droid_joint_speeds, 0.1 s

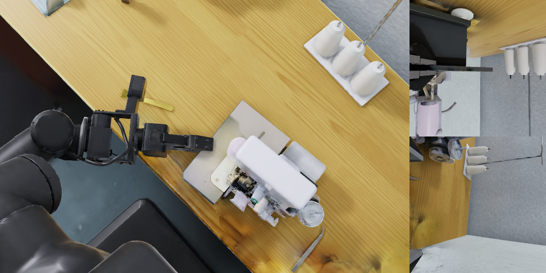R joints 69 -9 -7 -149 -8 2 4, 252 -226 169, 95 15 -28, 16 -99 2, 107. L joints 37 22 14 -117 101 46 -16, 295 162 108, 69 -72 -4, 1 -4 100, 9. Camera 165 18 1053, 15 16 -98, 74 -67 0

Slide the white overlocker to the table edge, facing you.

[0.00, 0.00, 0.00, 0.00, 0.00, 0.00, 0.00, 0.00, 0.13, 0.09, 0.01, -0.24, 0.05, -0.14, 0.24, 1.00]
